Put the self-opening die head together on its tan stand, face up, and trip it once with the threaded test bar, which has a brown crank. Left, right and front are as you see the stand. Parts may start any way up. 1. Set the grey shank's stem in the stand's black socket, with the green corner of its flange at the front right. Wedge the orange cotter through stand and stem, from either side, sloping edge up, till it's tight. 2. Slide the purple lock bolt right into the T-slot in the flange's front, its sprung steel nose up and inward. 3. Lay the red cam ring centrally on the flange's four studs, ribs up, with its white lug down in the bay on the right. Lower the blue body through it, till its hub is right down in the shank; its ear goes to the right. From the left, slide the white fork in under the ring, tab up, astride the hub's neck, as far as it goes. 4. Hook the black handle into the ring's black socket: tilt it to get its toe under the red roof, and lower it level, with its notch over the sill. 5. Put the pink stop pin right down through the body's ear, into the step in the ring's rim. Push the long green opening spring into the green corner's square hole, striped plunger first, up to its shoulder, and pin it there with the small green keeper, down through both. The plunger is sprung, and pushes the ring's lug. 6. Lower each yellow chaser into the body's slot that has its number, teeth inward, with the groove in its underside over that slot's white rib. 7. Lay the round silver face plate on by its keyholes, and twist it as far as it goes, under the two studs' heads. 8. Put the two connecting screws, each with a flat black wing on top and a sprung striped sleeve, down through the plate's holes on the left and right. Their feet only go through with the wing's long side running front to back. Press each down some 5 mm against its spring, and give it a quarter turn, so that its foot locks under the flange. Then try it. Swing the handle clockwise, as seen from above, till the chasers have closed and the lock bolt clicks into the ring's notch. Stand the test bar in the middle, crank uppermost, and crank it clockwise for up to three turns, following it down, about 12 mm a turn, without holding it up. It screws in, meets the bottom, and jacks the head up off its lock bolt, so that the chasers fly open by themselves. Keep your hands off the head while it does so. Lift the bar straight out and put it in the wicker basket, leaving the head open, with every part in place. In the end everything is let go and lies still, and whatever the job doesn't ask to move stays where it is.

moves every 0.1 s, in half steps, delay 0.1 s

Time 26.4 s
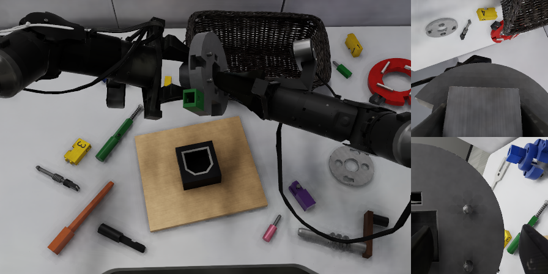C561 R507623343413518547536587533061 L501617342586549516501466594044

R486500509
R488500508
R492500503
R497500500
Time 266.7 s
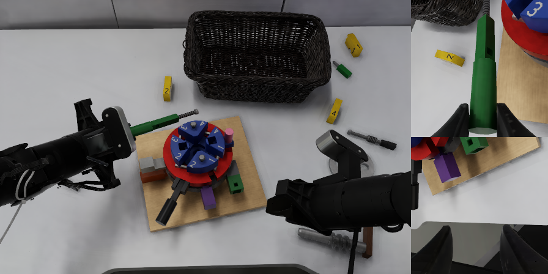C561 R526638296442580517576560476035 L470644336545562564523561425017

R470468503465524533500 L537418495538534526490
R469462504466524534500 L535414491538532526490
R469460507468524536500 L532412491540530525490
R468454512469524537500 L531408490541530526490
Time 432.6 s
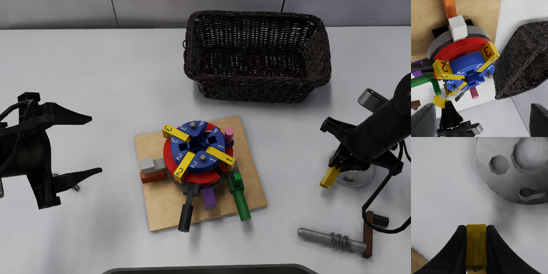C561 R560661325473596501581523446014 L461621315558568545477461589065

R483506477481532512490
R483506477481530512490
R483504477478532512490
R485504478481528509490
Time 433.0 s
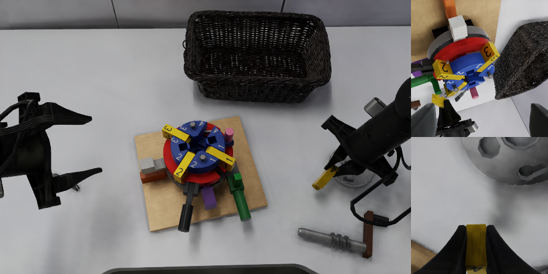C561 R558662324468595499568522430014 L461621315558568545477461589065

R483504477479530511490
R480504477477534514490
R485502478479528511490
R488502481485516508490
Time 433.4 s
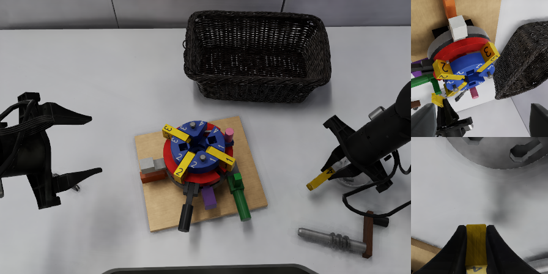C561 R556662322463593497554519418014 L461621315558568545477461589065

R491500483490506505490
R492500485493502505490
R492500485494502503490
R494500486494500503490
R494500486494500503490
R494500486494500503490
R494500486494500503490
R494500486494500503490
R494500489
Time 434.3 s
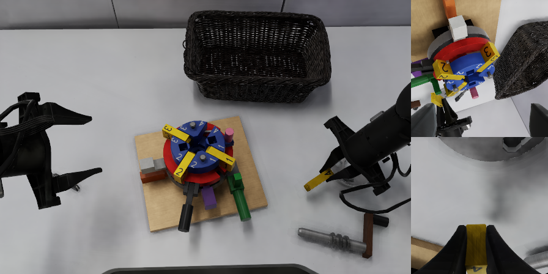C561 R556662321462592495552517416014 L461621315558568545477461589065

R495500493
R497500497
R497500497
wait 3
R494500495492514503490
R488500492485528508490
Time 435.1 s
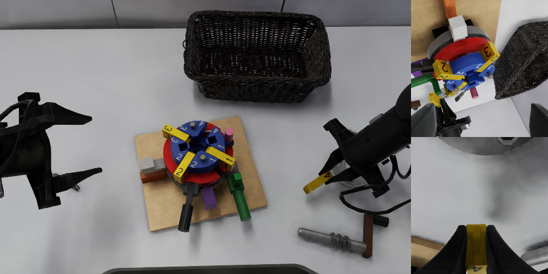C561 R555662320461592494550516415014 L461621315558568545477461589065

R485500489478538510490
R485502489476542511490
R488504492478538510490
R490508493479534508490
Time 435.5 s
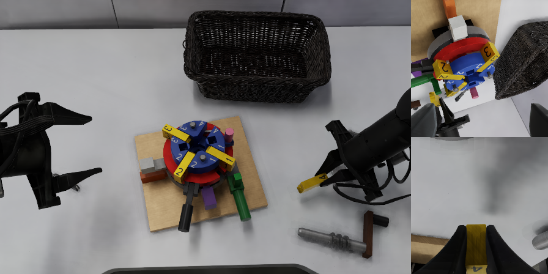C561 R553662319455589493531508405014 L461621315558568545477461589065

R491518498486524506490
R494524497490516505490
R499526501494510503490
R500520506499506501490
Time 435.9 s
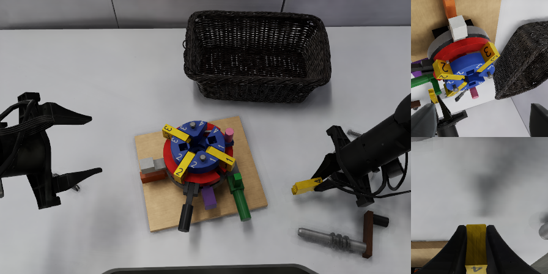C561 R551665317451587490520500402014 L461621315558568545477461589065

R503518508
R505518507
R506522505
R504522504
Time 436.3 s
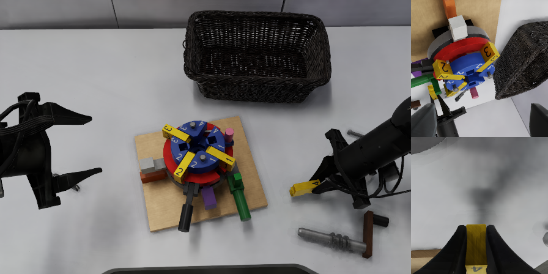C561 R551668318450586490519500402014 L461621315558568545477461589065

R503516506
R503510506
R505506507
R503504506
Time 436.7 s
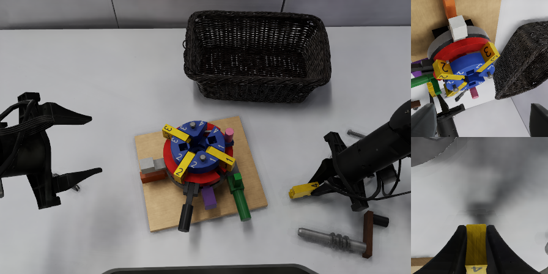C561 R551669318450586490519500402014 L461621315558568545477461589065

R504504504
R503502506
R504502504
R503502506
R503502506
R503502506
R503502506
R504502504
R504502504
R503502503
hold
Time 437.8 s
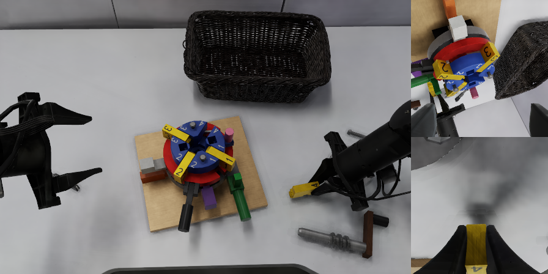C561 R551670318450586491519501402014 L461621315558568545477461589065

hold
R501506501
R501510501
R500512503500502497490
R500514503
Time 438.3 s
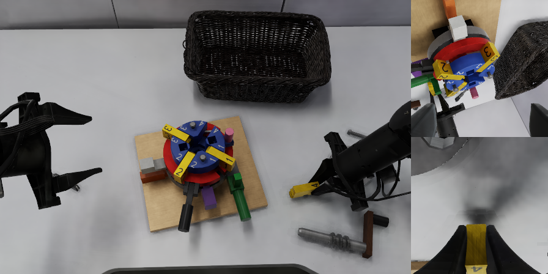C561 R552671318451587492519501402014 L461621315558568545477461589065

R499512501
R500512500
R497508500
R499506499
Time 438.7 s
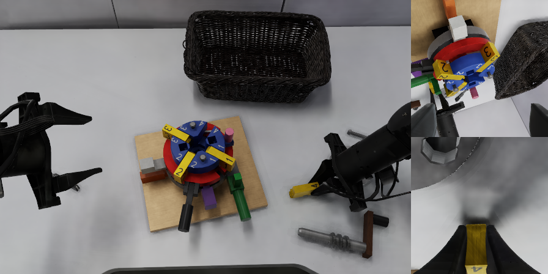C561 R552672319451587492517501402014 L461621315558568545477461589065

R499506499
R500506500
R500506500
R499506499
R500506500
R501506499
R500506500
R500506500
R499506499
R501506499
R501506499
R501506499500500500527 L507496504504506504495
R499506499500498500527 L513492506509514508495
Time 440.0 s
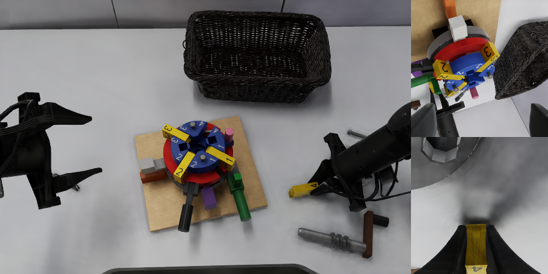C561 R552672319451587492517501402019 L461621315558568545477461589064

R506494500499500499520 L519486515516524515500
R510482501 L521480522524532519500
R519462503500498500500 L525478526528536523500
R524442506503496500500 L528478525530538524500
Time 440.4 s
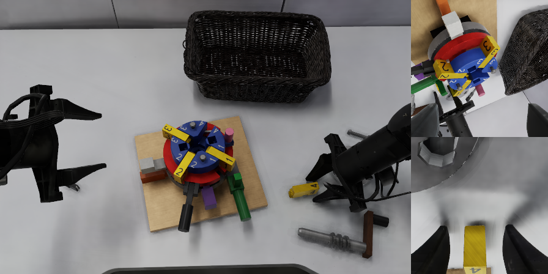C561 R553671318451587492517500401039 L465620317559569542494452587061

R516430512517488496500 L530478524530538524500
R502426515528480493500 L531476525531538522500
R490430518536476492500 L531478525531540522500
R481434518541474494500 L534478525532540521500
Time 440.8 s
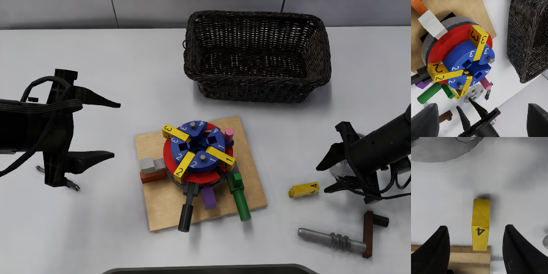C561 R554661321453588499523511403039 L470617320560570539519440578061

R477436517544472494500 L535478524532540521500
R477436517545474492500 L538478524532540521500
R474436511545474492500 L539478522532538521500
R474436508543474491500 L539478522534538520500
